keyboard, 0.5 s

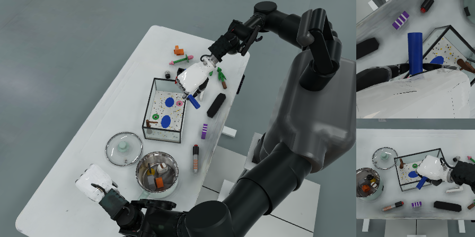R 52 806 569, -1 97 -23, -83 -13 -54, 20, tips -30 103 191, -31 158 203, -32 117 142, -51 122 141, -69 129 139. L -242 799 258, -9 90 42, -76 -34 56, 33, tips 11 96 200, 12 161 209, 20 115 147, 38 118 146, 56 125 146. Camera 1002, 0 86 51, 100 0 0

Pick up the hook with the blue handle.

R> d21 f2 s9 k10 e3 l14 x20 L> z7
